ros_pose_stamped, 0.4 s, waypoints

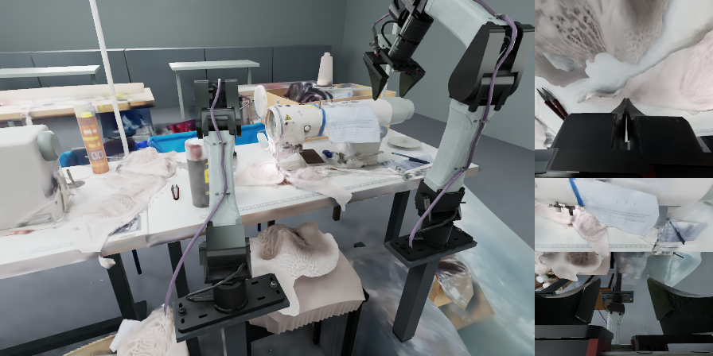R 278 -289 313, 48 0 -88, 0 -100 0, 87. L 495 143 34, 28 -6 -96, -20 -98 1, 0. Camera -394 322 480, 83 -31 -46, -35 -94 0
right_pose: {position: {x: 0.2784, y: -0.2893, z: 0.3130}, orientation: {x: -0.968, y: -0.001, z: -0.249, w: 0.002}}
right_gripper: {position: 0.0870}
left_pose: {position: {x: 0.4953, y: 0.1430, z: 0.0341}, orientation: {x: 0.985, y: -0.100, z: 0.142, w: 0.017}}
left_gripper: {position: 0.0000}

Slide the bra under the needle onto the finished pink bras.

right_pose: {position: {x: 0.2783, y: -0.2892, z: 0.3131}, orientation: {x: -0.968, y: -0.001, z: -0.249, w: 0.002}}
left_pose: {position: {x: 0.4975, y: 0.1427, z: 0.0362}, orientation: {x: 0.984, y: -0.100, z: 0.146, w: 0.019}}
